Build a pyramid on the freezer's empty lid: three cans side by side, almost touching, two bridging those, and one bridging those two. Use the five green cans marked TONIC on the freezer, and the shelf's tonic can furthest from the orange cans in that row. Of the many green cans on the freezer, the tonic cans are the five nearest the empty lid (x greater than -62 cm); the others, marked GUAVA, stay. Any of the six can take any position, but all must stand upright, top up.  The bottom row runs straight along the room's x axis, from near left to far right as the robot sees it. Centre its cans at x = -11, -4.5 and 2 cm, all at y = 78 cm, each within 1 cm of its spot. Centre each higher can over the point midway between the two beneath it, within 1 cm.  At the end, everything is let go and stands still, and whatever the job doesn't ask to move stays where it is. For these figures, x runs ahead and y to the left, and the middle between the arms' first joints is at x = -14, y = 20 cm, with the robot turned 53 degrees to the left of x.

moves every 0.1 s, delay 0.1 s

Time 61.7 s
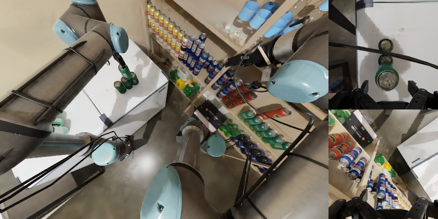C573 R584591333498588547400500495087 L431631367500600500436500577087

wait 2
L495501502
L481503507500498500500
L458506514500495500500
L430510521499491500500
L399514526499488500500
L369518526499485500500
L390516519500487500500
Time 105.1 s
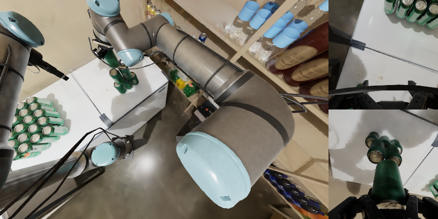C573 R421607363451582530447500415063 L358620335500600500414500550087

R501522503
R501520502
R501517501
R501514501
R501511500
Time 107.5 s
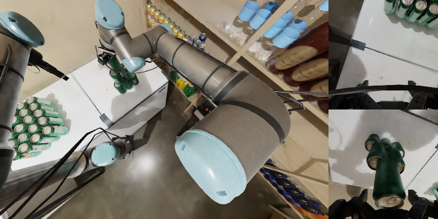C573 R422614363452582531446500416088 L358620335500600500414500550087

R509476495
R509476495
R509476495
R509475495
R509476495
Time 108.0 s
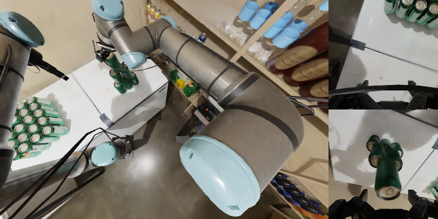C573 R425607361452582531446500416088 L358620335500600500414500550087

R507481496
R505487498
R504492499
R502495500
R502497500
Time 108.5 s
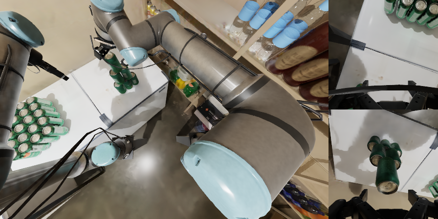C573 R426602360452582531446500416088 L358620335500600500414500550087

R501498500
R501498500
hold
hold
hold
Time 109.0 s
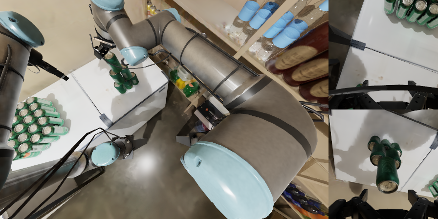C573 R427601360452582531446500416088 L358620335500600500414500550087

R507486497
R523455488
R539425477
R544417472
R536433476
R524456483
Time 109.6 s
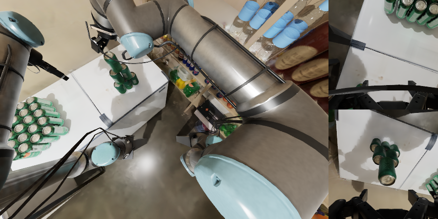C573 R434587356452582531446500416088 L358620335500600500414500550087

R513476490
R506489495
R503495498
R501498499
hold
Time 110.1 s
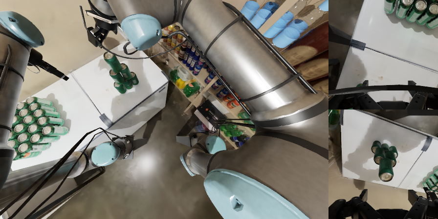C573 R439579353452582531446500416088 L358620335500600500414500550087

hold
hold
hold
hold
hold
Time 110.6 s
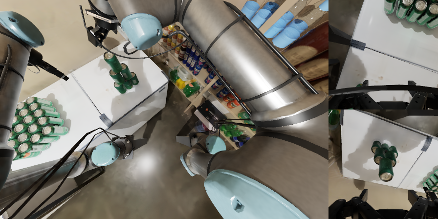C573 R439579353452582531446500416088 L358620335500600500414500550087

hold
hold
hold
hold
hold
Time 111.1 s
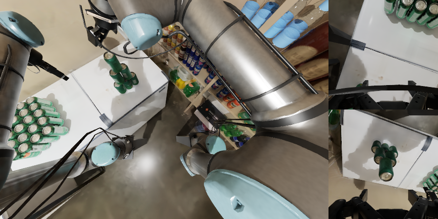C573 R439579353452582531446500416088 L358620335500600500414500550087

hold
hold
hold
hold
hold
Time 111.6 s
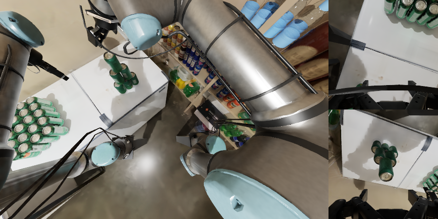C573 R439579353452582531446500416088 L358620335500600500414500550087

done
